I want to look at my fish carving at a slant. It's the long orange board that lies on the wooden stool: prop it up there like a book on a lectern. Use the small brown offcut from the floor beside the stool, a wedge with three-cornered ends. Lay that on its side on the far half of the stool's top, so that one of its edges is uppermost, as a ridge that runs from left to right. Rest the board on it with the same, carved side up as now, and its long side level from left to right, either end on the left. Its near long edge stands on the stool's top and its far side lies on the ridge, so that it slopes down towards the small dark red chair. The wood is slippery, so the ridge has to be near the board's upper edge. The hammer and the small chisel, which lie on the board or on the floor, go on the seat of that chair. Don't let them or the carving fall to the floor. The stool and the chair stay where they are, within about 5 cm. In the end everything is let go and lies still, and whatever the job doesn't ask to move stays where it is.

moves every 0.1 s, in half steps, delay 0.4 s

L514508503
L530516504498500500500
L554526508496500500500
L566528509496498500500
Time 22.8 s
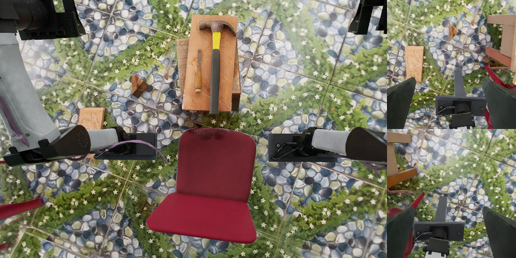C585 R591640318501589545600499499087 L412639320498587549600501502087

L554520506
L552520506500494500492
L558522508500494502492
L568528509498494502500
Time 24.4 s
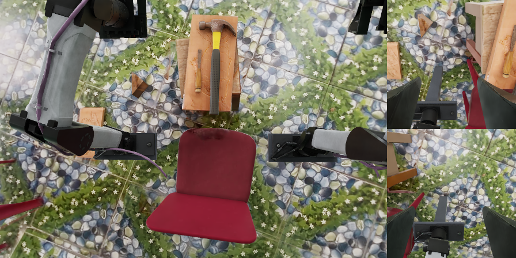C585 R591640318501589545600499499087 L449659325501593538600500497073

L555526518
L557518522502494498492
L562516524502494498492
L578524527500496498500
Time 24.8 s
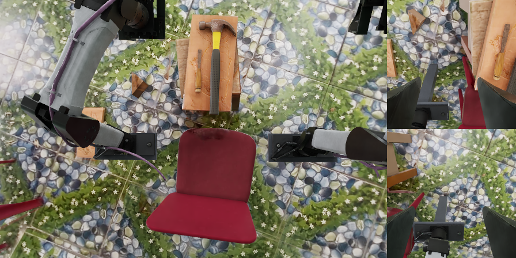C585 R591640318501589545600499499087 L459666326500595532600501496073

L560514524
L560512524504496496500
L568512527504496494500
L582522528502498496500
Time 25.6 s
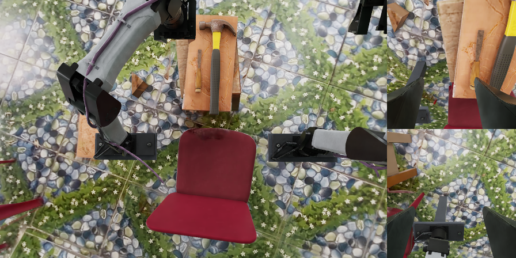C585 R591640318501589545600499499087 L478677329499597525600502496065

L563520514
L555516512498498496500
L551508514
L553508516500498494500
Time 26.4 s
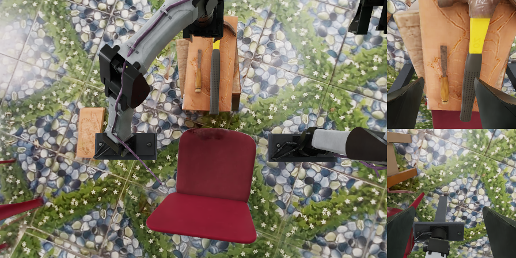C585 R591640318501589545600499499087 L496687333499598522600502496065

L526496506500500496500
L528500506
L532504506
L530504504
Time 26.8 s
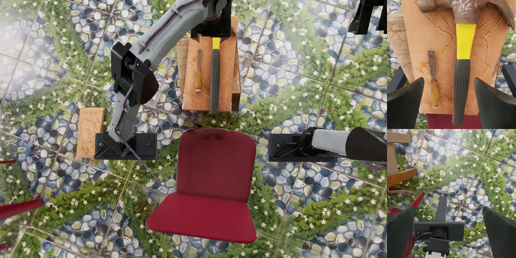C585 R591640318501589545600499499087 L500690334499598521600502496065

L528502504
L522498504
L516496503
L514496503
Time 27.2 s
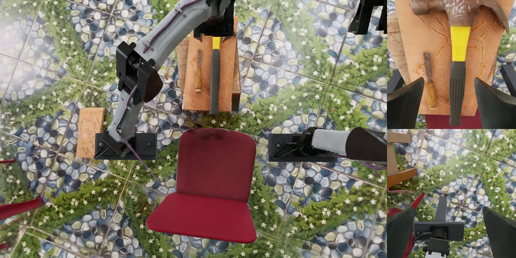C585 R591640318501589545600499499087 L502690334498598520600502496065

L514496501
L512494501
L512496501
L512496501
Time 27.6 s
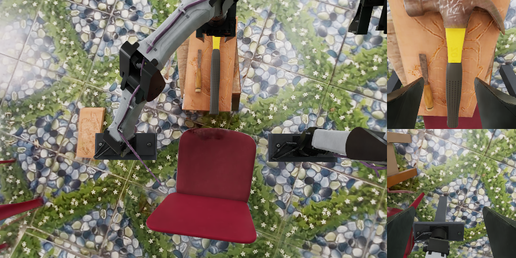C585 R591640318501589545600500499087 L504691335499598520600502496065

L512494501
L512494501
L512494501
L514494503
L514496503
L514496503
L514496501
L512496501
L512496501
L512496501
L512496501
L512496501
L512496501
L512496501
L512496501
L512496501
L512496501
L512496501
L512506503
L512518505
L509538509
L504556506
L500568504494500502500
L498570506494500502500
L496566506494502502500
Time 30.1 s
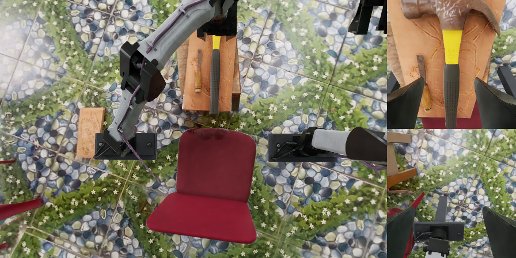C585 R591640318501589545600500499087 L505692336500598522600500496065

L494558504496502504500
L492544503
L492536505
L490526505498502502460
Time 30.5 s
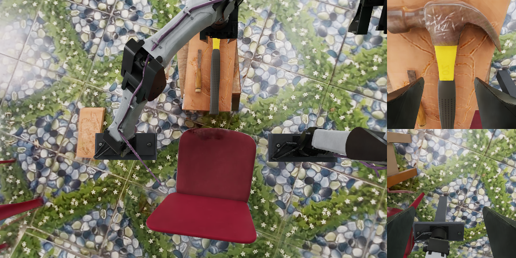C585 R591640318501589545600500499087 L507700337501598522600499496065

L490522503496502502460
L488518503496502504460
L494514502498502502474
L498514502498502502478
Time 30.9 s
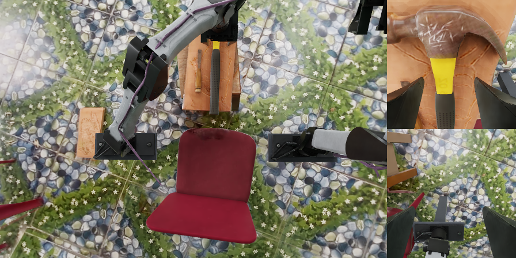C585 R591640318501589545600500499087 L507705337501598521600499496057

L498514500498502500478
L498514500498502500478
L498514500
L498514500
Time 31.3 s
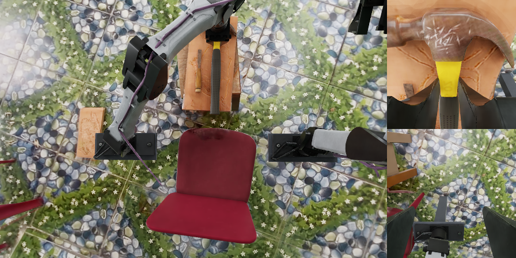C585 R591640318501589545600500499087 L506706338500598521600501496023

L498514500
L498514500
L498514500
L498514500
L496504500
L496494500
L498476496
L503460490498506502490
L512440473500514500490
L525426460502520496490
L528426470507518492490
L535420452509524491490
L538412442511528487490
L535406432511530489490
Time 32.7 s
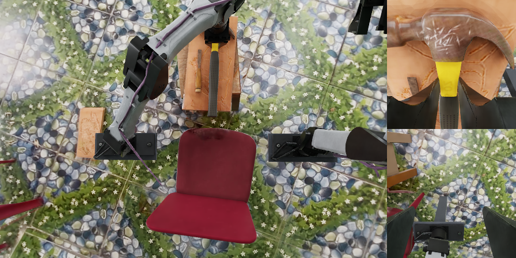C585 R591640318501589545600500499087 L505706335497599516600504495023

L535402426513532485490
L533402426513532483490
L527402426513532485490
L523408455513522483490
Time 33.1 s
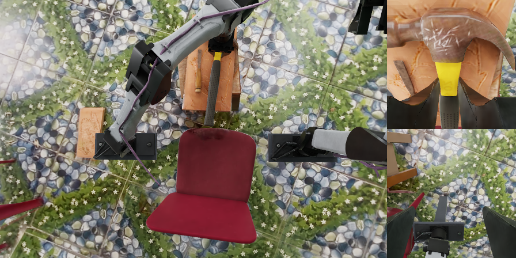C585 R591640318501589545600500499087 L508705325496599513598506483023

R490504499 L521416453513522483490
R482510499498500500500 L520420443513524483490
R474514496 L515420429513528485490
R478508496498502500500 L520420447513524485490
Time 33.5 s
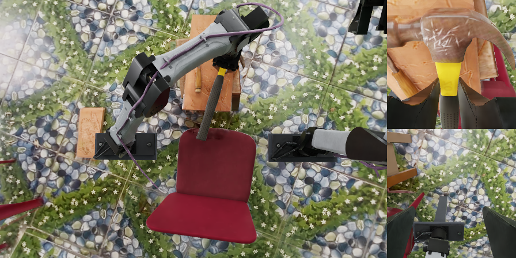C585 R591640318501589545600500499087 L511701311498599512594506467023

R468510494498502500495 L520422447513524483490
R457516491496502500495 L516428443511524483490
R445522488494502500500 L511432431511528485490
R463514491498506498500 L516430449511522483490
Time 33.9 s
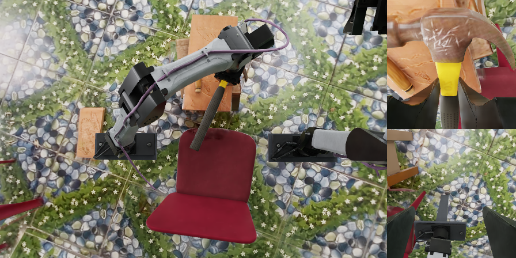C585 R589642319500590544600500500087 L513700300500599512590505456023

R459516491498508498500 L518434445509524483490
R447522490496508498500 L514438441509526483490
R431530487492506499500 L511442431509528483490
R455522491496508500500 L512440447509522483490
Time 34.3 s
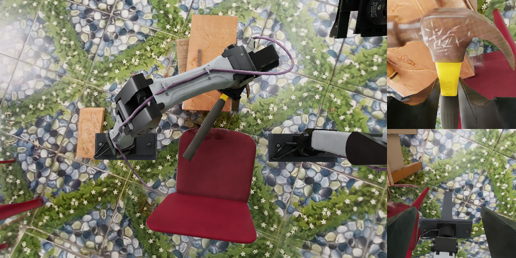C585 R582646318499592540600501502083 L514699289502599511583505445023

R454524493496508498491 L514444445509524483490
R446528494494508498491 L514448441507526480490
R430534491492506497495 L511452431507528482490
R454528497492508497500 L512448449507522482490
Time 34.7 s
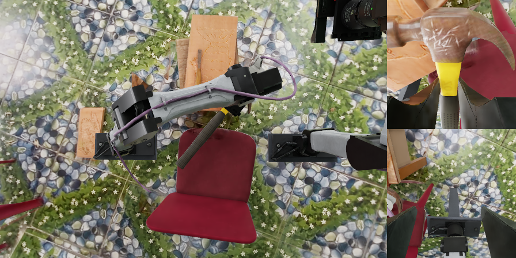C585 R572650317499593536600501502083 L514699278504599511575504434023

R452534497492510497500 L514452447505524482490
R444536496492508497500 L514456443505526480490
R428542493490506499500 L511462435505530480490
R426546495488508499492 L511468423505534482490
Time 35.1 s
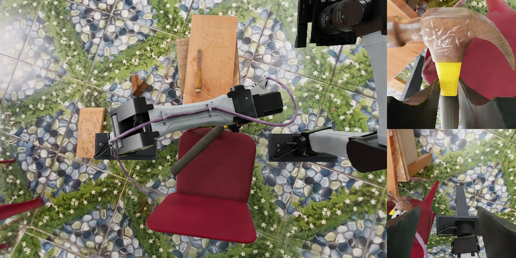C585 R562654315499594533600500502074 L514701267505599510565504425023

R424546493488508497492 L513470425503534482490
R424546493488508497495 L513472431503532482490
R424544493490508497495 L514478437501532482490
R424542495490508497495 L514484437501534482490
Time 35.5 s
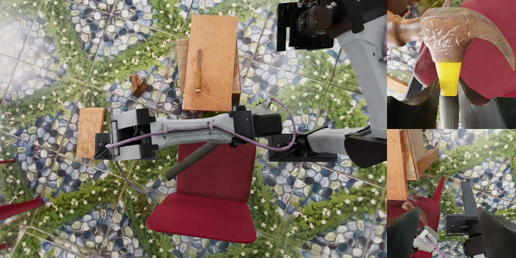C585 R552659314499596528600501501072 L514704256508599509554503416023

R422540497492508499500 L514488437499534484490
R420536499494508500500 L514496441499534486490
R416528500496508502500 L514504445499532488490
R414526500496506504500 L513512451501532490490
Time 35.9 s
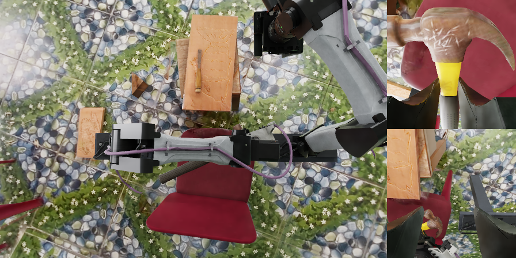C585 R541665313500598521600500501064 L514707246510599508541503409023

R412528500494506506494 L511518461500528494490
R410530498492506505494 L508520468500524494490
R410530498492506505500 L512518473500520494490
R408532494492504505500 L513512481501516492490
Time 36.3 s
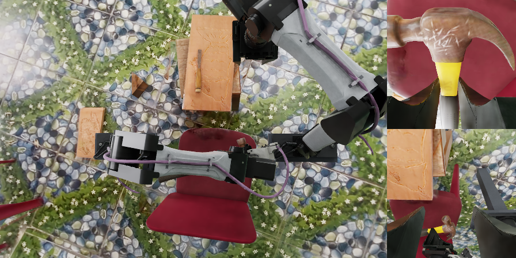C585 R528674311503599513600497499062 L515712235516599504523500403023

R408532492492504503500 L515510485501512492490
R412530492492504503500 L513506489499508492490
R438518492494504504500 L513496491499506492490
R448514492494504504500 L513498493498504494490
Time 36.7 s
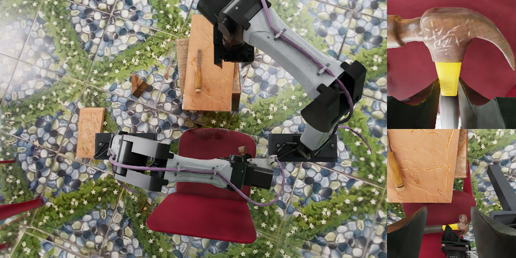C585 R515681311503600508600497498056 L514720230516599502511501401023

R452510495496502504500 L512502495500504494490
R448514494496502504500 L512506495500504494490
R455516489494500502500 L512510495500504494490
R463512491 L510512495500504494490
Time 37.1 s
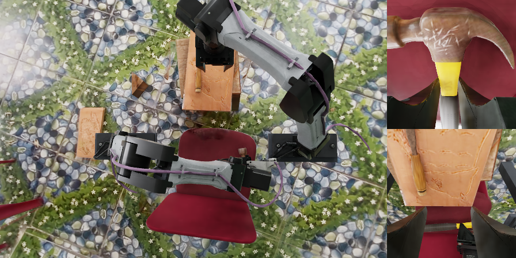C585 R503686310502600504600498497056 L515723229517599502509501400023

R466508494 L508514495
R470506494498500502500 L504516494
R472506492 L504518494
R472508492496500500500 L504520494
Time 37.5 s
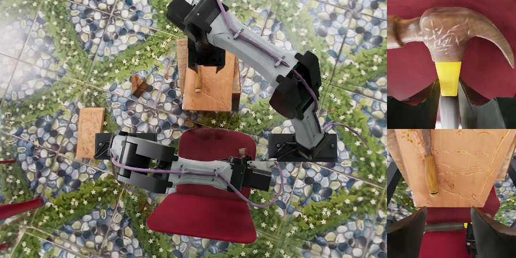C585 R497689310501600501600499496056 L515723229518598502508501400023

R472508492 L502522496
R476508494 L500522496
R482504493 L500522496
R486500495 L500522496
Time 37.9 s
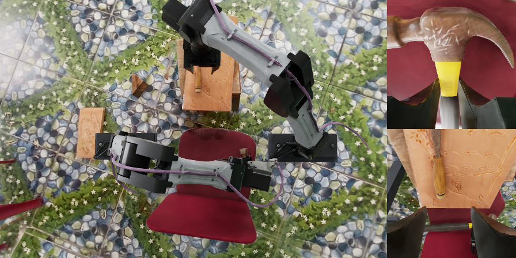C585 R494690310501600500600499496056 L516723229519598502508500400023

R488500495 L500522496
R488500495 L500522496
R490502493 L500522496
R490502493 L500522496
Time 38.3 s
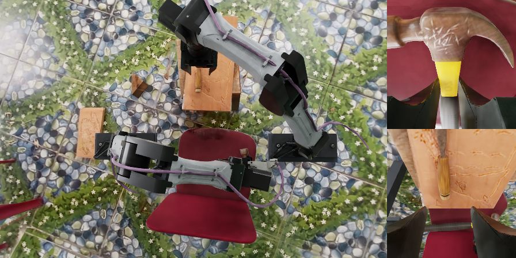C585 R492691309502600499600498496056 L516723229519598502508500400023

R490502493 L500522496
R490502493 L500522496
R490502493 L500522496
R490502493 L498522496
R490502493 L500522496
R490502493 L500522496
R490502493 L500522496
R490502493 L500522496
R490502493 L500522496
R490502493 L498522496
R490502495 L500522496
R494500498 L498522496
L498522496
L498522496
L498522496
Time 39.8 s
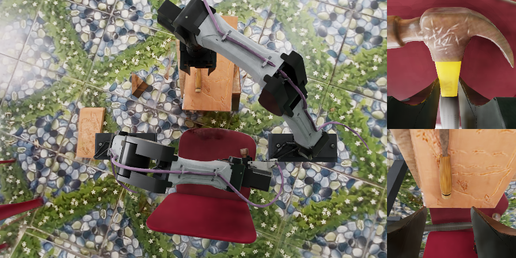C585 R491691309501600499600499496056 L516723229520598502508500400023

R498508500 L500518496
R498520500500502502500 L500516496
R500540496498504500500 L500510496
R505554490496504498500 L500506498
R507558488496504496500 L500504498500502500514
R507558488498504498500 L500500498
R507552488 L502500498500502500517
